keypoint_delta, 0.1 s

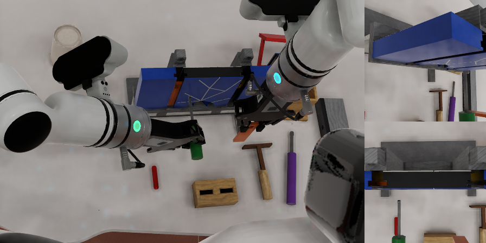R 228 652 290, 0 100 0, 99 0 12, 19. L 139 677 266, 68 70 22, 70 -71 8, 17. Camera 860, 17 90 40, 98 -18 0

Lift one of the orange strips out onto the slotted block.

R501531479519500502482500498 L492503503487511500510488502
